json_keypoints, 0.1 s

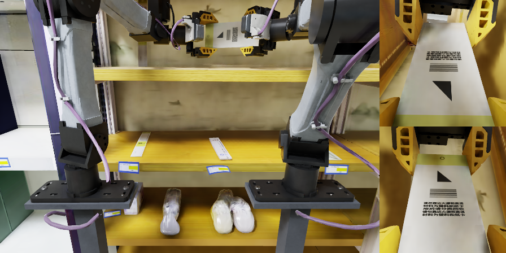R 295 -162 365, 70 71 -2, 4 -1 100, 74. L 332 -73 363, 5 -100 -2, -10 2 -99, 73. Camera -413 2 293, 96 0 -29, 0 -100 0
{"right": {"points": [210.8, -247.1, 367.0, 293.6, -161.3, 318.3, 297.1, -162.6, 411.7]}, "left": {"points": [326.5, 46.5, 365.9, 327.4, -72.6, 317.1, 337.0, -74.0, 409.9]}}

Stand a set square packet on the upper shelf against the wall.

{"right": {"points": [209.6, -247.0, 366.0, 292.2, -161.0, 319.3, 296.0, -162.5, 408.4]}, "left": {"points": [329.5, 42.3, 362.6, 331.7, -76.9, 316.7, 340.5, -78.1, 403.8]}}
